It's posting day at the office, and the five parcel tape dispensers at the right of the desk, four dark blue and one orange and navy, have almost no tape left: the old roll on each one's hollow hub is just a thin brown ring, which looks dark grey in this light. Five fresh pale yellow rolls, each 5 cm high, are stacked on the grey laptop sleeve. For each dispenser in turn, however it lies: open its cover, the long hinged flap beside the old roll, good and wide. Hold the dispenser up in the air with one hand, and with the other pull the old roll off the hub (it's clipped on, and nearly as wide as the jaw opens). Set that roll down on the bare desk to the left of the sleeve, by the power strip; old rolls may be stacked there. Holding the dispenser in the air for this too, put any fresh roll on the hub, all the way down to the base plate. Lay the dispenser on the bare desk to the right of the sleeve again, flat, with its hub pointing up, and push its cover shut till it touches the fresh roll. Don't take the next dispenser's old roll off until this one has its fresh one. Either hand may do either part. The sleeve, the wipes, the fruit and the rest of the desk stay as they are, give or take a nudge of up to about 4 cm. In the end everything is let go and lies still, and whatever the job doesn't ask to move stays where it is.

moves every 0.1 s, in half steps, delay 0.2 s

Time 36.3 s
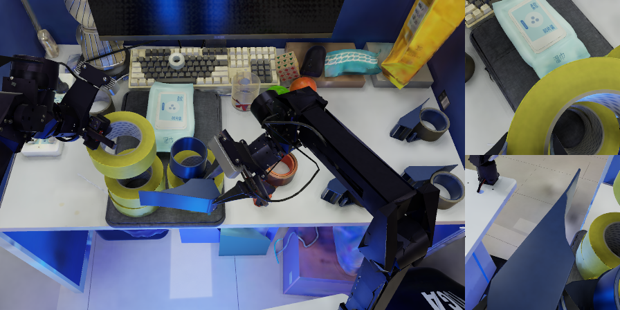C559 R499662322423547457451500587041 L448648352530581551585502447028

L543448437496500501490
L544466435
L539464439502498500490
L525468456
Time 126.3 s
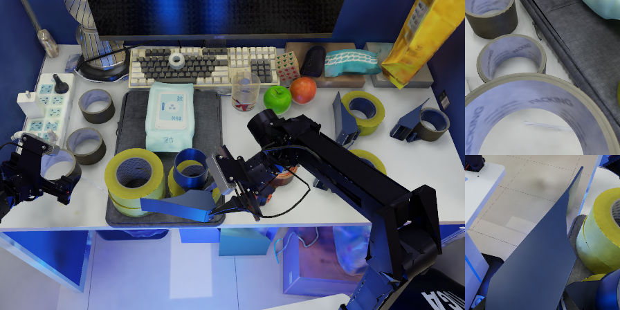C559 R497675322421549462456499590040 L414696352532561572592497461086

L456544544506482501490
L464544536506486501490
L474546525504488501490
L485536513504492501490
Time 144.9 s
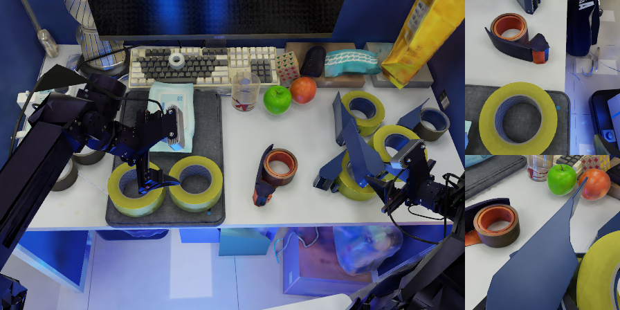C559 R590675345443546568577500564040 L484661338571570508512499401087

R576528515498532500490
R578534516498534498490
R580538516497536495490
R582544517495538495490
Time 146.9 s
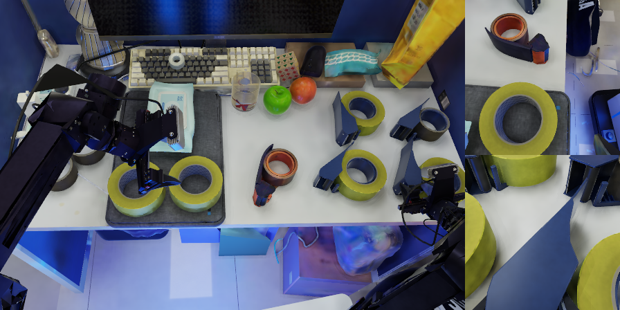C559 R623702353479549585597501523050 L484661338571570508512499401087

R515528489486512499500
R515526489486512499500
R514524491488512500500
R516508483488512498500
R519492475488510498500
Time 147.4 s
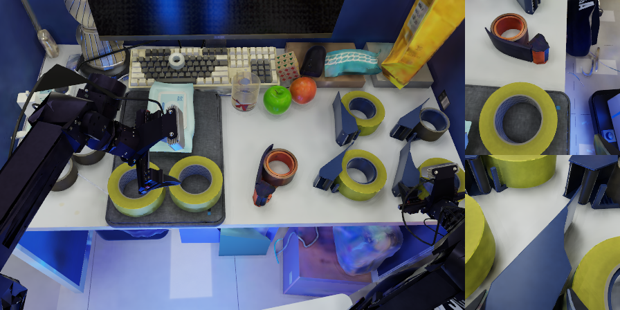C559 R624702353480548585597501523051 L484661338571570508512499401087

R518466471490508500500
R513442478494504499500
R506448493
R496458507493504496500
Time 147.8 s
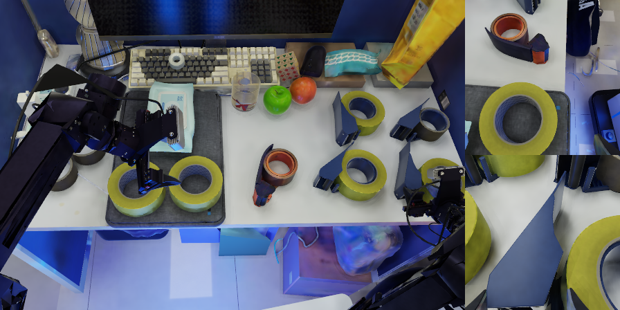C559 R626698348484554582599503517051 L484661338571570508512499401087

R491464516484510499500
R493462517486508497500
R494474517486510499500
R493482515482512500500
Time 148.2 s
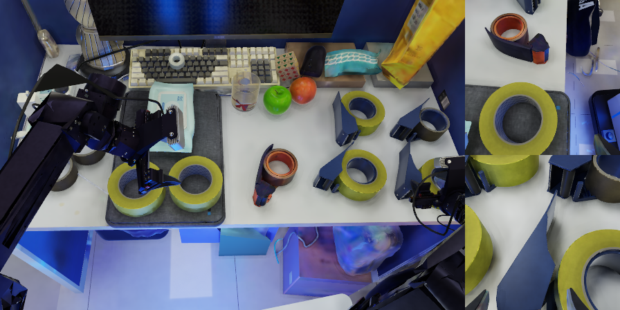C559 R626691350489560579599501513051 L484661338571570508512499401087

R492478519484512499500
R495480515488510500500
R498484512488510500460
R498484512488510498460
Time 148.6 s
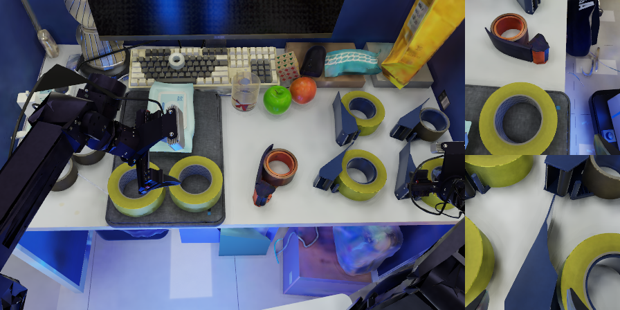C559 R625689353494569572600502506051 L484661338571570508512499401087

R495484513488510498461
R496486509492506498480
R498486508494504499500
R498486508492506498500
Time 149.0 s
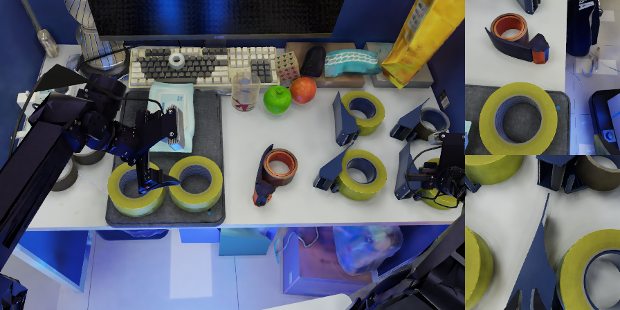C559 R624688355499575566600501500000 L484661338571570508512499401087

R498488508
R497492505
R500494502
R501494504
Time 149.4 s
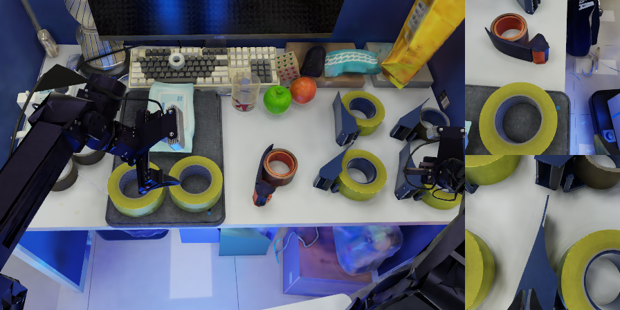C559 R624687355501577563600501497000 L484661338571570508512499401087

R499492504
R499492504
R499494504
R499494504
R499494504
R500496502
hold
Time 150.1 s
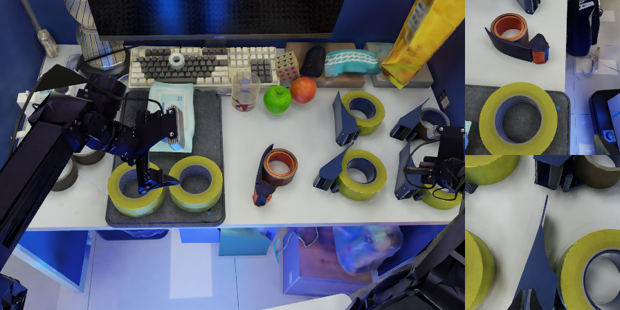C559 R624686356502577563600500497000 L484661338571570508512499401087

hold
R489508522502494500500
R483516542502490500500
R478524559504488501500
R479526563504488501500
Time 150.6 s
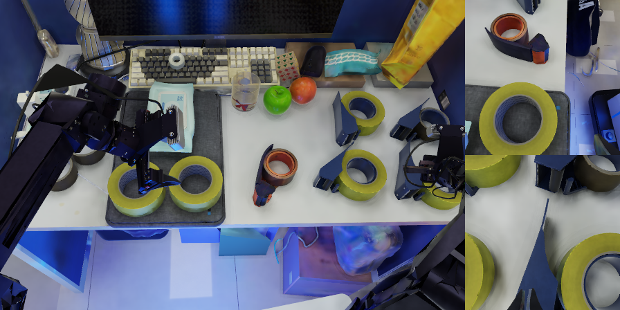C559 R623687359500577564600500500000 L484661338571570508512499401087

R481530563502488500500
R482534560500486500500
R485546546500488500500
R489556534500488500500
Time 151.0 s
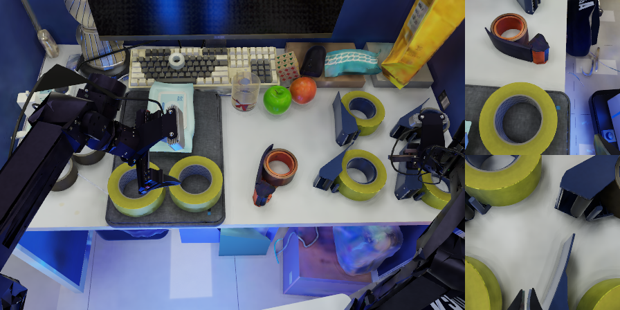C559 R618693371494577564600501508000 L484661338571570508512499401087

R500562520500494500500
R507564507500500498500
R532540504500512498500
R555518503500522498500
